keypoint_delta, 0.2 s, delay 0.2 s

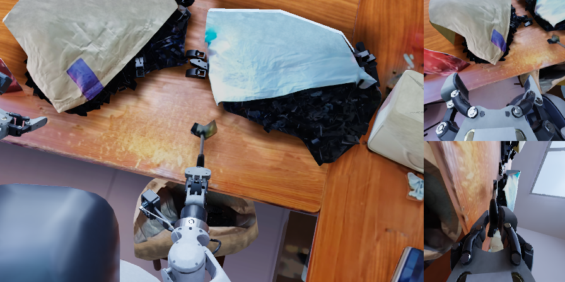R -31 1287 464, 7 32 94, 2 -95 32, 18. L -411 1156 573, 40 58 70, 87 -2 -49, 126. Camera 1364, 0 92 39, 100 0 0

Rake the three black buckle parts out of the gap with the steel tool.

R471473547494494501493529491
